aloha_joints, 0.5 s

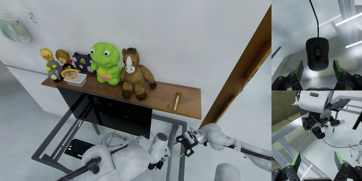R joints 76 -79 -114 -152 -32 127 -97, 304 -247 97, -27 87 -41, 96 29 0, 87. L joints -85 30 24 -122 -23 134 0, 242 -61 20, -15 16 -98, -70 -72 -1, 78. Camera -76 39 1141, 70 -2 -71, -6 -100 -3
[-1.490, 0.528, 0.427, -2.129, -0.398, 2.345, 0.009, 0.89, 1.334, -1.378, -1.982, -2.645, -0.564, 2.208, -1.696, 1.00]

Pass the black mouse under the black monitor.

[-1.506, 0.311, 0.501, -2.311, -0.438, 2.402, -0.106, 0.89, 1.459, -1.408, -2.005, -2.585, -0.561, 2.195, -1.715, 1.00]
